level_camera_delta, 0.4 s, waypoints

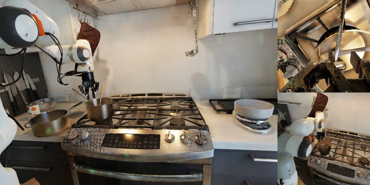R -328 248 915, 0 100 -2, 66 1 75, 36. Camera 429, -2 26 97, 100 8 0

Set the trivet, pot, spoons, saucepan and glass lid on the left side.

R497544499501503499464
